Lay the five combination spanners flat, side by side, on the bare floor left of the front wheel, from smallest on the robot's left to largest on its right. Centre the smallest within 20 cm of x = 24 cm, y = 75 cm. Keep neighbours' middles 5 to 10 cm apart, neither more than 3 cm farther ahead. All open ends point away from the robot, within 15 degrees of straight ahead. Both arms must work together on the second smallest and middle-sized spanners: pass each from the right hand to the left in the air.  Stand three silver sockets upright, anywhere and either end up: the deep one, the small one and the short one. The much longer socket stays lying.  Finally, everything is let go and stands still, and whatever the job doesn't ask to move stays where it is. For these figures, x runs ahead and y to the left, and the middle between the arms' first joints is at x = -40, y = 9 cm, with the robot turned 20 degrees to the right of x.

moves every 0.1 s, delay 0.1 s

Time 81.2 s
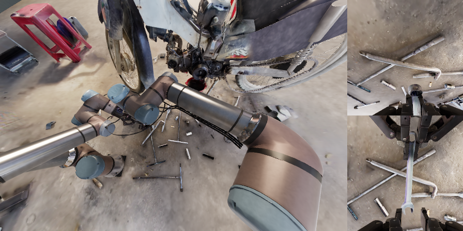C566 R456646301513599496525500597032 L430659307567571477532500595011

R575450493501477508500
R576451492501476508500
R559463494501482506500
R559463494501481506500
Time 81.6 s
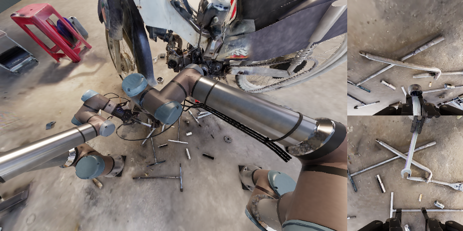C566 R476632300506600499504500600032 L430659307567571477532500595011

R552467494500483506500
R551468495500484506500
R538477496500488504500
R525485497500492503500
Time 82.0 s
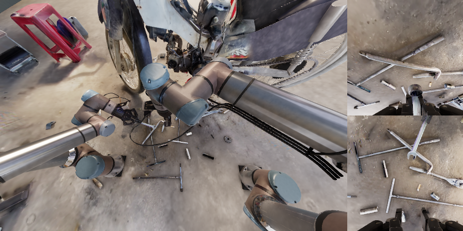C566 R486625299502600500492500600032 L430659307567571477532500595011

R514492498500496502500
R507497499
R503499499
hold
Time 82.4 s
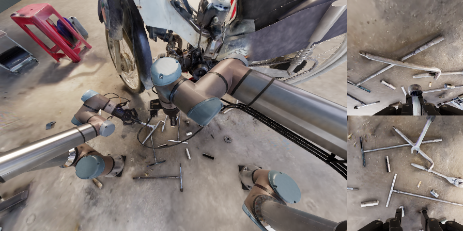C566 R491622299500600500487500599032 L430659307567571477532500595011

hold
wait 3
L497501503500498500490
L488502511500491501490
L475503523500481502490
